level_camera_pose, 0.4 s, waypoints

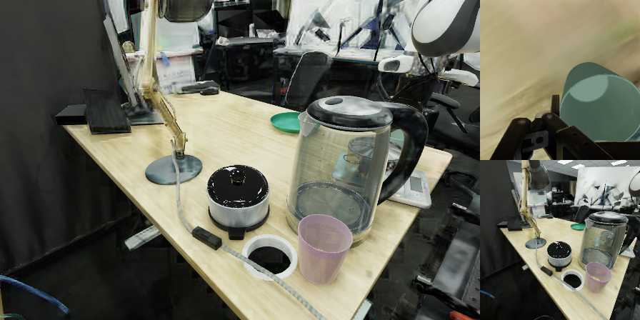R 413 285 597, 0 100 0, 21 0 -98, 75. Camera 349, -1 49 87, 100 2 0
R603571399500600500521500402075

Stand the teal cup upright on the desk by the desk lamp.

R603571399500600500521500402034
